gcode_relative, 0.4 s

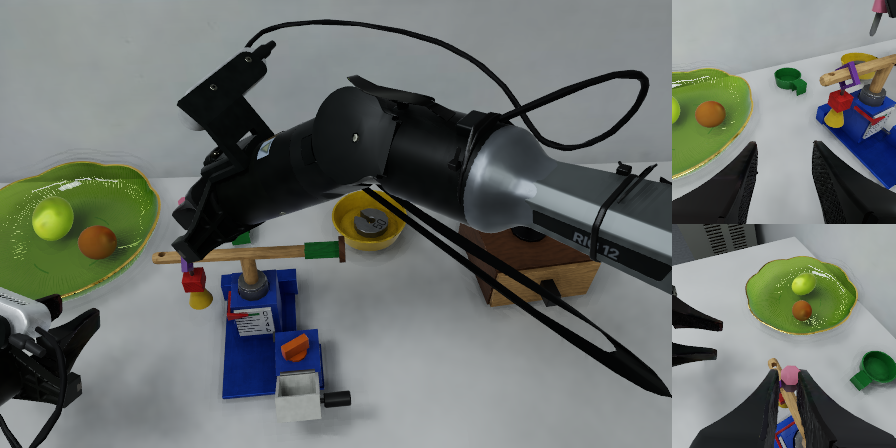R 370 153 192, 36 71 -60, 88 -47 -2, 12. L 312 274 115, 85 -39 -36, -42 -91 -1, 37. Camera 8 25 540, 69 0 -72, -3 -100 -3

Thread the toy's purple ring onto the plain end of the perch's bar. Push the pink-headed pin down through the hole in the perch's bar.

T1 G91 G1 X-2.1 Y18.9 Z-3.0 A0.3 B-0.1 C-0.8 S6.1
T2 G91 G1 X0.0 Y0.3 Z-0.5 A0.0 B0.0 C0.0 S38.4
